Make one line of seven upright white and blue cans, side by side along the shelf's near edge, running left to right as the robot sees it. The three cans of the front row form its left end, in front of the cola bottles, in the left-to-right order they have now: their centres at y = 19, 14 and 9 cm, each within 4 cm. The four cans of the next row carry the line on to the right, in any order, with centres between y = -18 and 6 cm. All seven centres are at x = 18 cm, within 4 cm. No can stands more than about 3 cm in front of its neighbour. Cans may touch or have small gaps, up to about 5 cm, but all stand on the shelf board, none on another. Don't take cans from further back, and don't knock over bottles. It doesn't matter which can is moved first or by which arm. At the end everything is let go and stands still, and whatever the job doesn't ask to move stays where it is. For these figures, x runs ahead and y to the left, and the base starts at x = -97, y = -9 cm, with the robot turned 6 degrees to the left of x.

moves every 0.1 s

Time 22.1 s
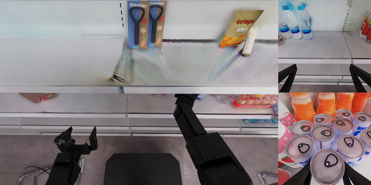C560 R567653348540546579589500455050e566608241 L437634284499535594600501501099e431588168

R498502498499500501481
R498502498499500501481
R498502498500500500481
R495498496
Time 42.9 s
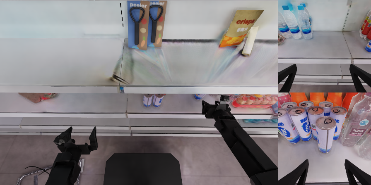C560 R593654326504547588600498497067e603596216 L437634284499535594600501501099e431588168

R504499511
R503498509
R502498506
R502499503
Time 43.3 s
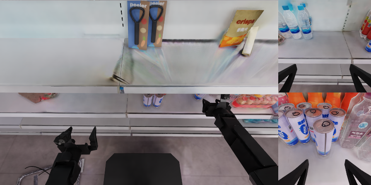C560 R594654328504547588600498496067e603596217 L437634284499535594600501501099e431588168

R502498503
R502498503
R501498503
R501498503
R501499502
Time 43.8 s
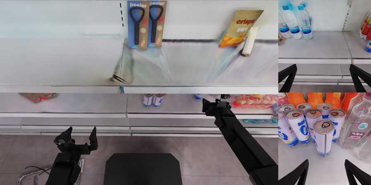C560 R594653328504546588600499496067e603596218 L437634284499535594600501501099e431588168

hold
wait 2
R499500510
R497500519
R496499527
